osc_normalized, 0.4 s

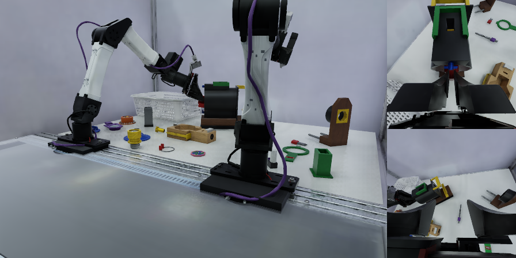R 390 -216 294, 97 13 -22, 7 -96 -26, 86. L 469 96 133, 43 -83 -37, -89 -46 0, 11. Camera -598 -497 284, 83 50 -23, 51 -86 0

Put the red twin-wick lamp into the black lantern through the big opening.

[0.000, 0.000, 0.000, 0.000, 0.000, 0.000, -1.00, 0.007, -0.012, -0.008, -0.010, -0.003, -0.013, 1.00]
